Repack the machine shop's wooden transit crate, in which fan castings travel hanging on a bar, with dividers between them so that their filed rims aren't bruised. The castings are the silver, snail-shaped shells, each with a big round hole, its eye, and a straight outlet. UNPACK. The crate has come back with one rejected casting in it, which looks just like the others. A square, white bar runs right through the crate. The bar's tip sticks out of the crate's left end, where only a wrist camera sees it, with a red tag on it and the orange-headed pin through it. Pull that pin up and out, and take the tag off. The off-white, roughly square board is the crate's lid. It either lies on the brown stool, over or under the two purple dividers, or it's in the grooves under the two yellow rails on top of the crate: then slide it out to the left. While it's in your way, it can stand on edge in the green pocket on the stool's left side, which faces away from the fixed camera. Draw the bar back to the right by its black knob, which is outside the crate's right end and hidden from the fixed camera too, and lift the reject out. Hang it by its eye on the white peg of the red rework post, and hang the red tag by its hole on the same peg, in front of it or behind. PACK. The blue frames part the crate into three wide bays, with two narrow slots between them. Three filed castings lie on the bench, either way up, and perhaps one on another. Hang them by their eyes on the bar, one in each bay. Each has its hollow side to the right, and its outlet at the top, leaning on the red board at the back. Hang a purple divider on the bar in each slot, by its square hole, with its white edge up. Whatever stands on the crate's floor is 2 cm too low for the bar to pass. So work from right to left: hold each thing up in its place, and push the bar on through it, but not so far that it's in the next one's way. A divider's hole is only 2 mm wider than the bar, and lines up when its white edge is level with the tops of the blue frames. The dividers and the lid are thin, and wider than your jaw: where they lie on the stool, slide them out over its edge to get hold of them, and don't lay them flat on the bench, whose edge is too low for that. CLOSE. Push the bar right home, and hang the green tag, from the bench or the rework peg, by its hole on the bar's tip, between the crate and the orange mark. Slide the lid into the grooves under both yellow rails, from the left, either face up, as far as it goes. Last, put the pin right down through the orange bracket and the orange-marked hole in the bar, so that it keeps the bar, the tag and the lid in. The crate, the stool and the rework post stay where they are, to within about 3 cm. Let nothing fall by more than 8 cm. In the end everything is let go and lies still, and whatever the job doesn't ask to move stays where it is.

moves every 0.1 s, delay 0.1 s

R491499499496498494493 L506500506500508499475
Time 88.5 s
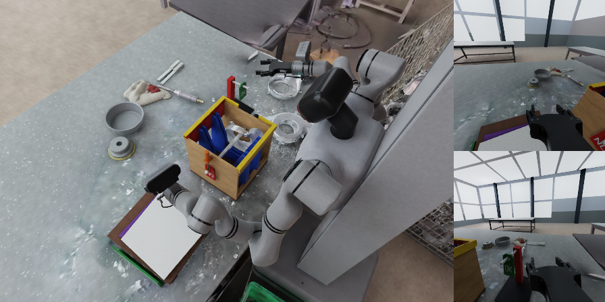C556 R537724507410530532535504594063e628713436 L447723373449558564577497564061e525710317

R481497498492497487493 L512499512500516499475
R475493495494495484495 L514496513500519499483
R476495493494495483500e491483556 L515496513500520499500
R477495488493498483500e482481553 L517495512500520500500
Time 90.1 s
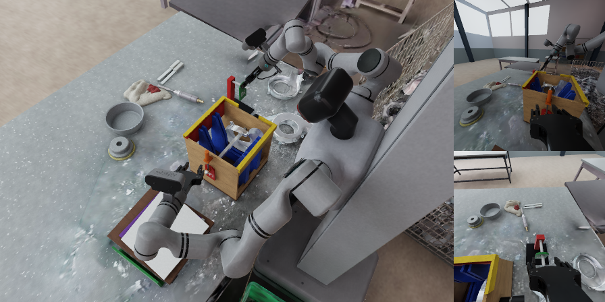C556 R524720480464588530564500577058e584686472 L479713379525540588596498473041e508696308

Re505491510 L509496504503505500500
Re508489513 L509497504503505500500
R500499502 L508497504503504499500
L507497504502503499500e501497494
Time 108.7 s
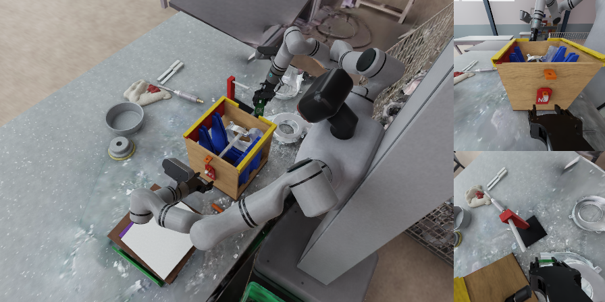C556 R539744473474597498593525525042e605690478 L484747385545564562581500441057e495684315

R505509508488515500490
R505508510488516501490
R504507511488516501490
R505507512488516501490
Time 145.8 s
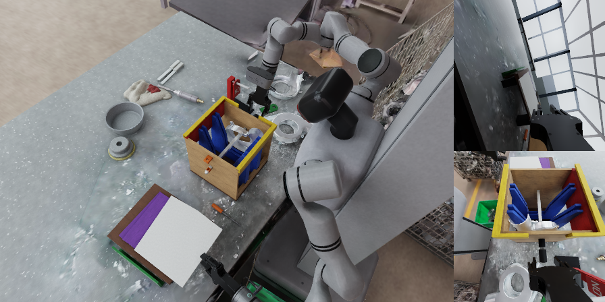C556 R533731451485597479420500560055e592667485 L488740313426514565504403525031e572701298

L510517507512482500500
L505516510511483500500
L502516509509485500500
L500513507507488500500
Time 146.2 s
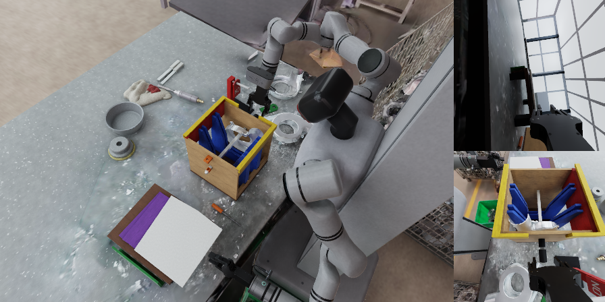C556 R533731451485597479420500560055e592667485 L492746317413504549501401510031e577705310

L498511506505491500500
L497509505504492500500e507498505
L498508503503493499500
L499508500502494499500
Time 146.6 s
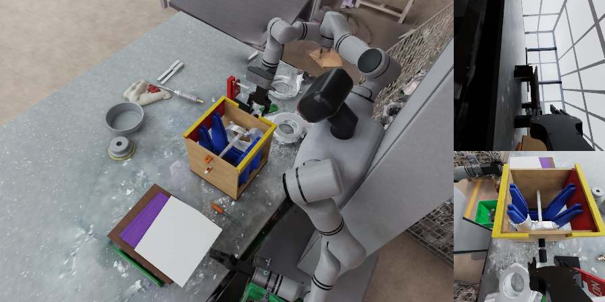C556 R533731451485597479420500560055e592667485 L492749320408501540500400504031e579706315

L498507501502495500500
L498507502503495499500
L497506503503495499500
L498505501501496500500
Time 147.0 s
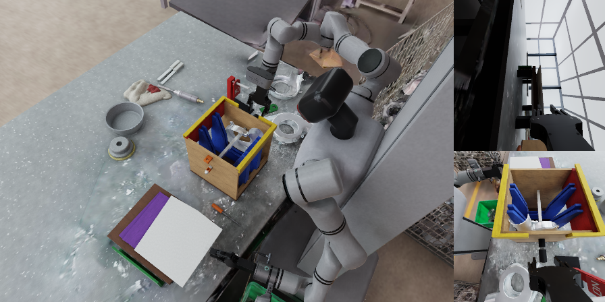C556 R533731451485597479420500560055e592667485 L492751321406500534500400500031e580705315

L498504499
L497502499
L497501500
L498501500
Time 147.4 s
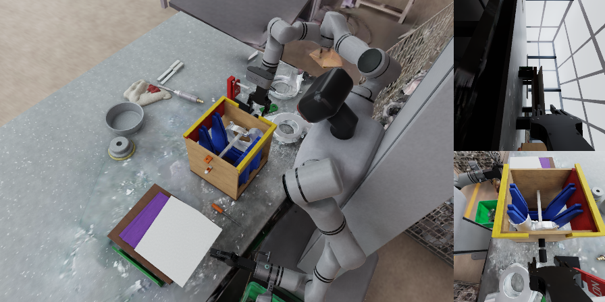C556 R533731451485597479420500560055e592667485 L492752321405500532500400500031e581705315

L498501500
hold
hold
hold
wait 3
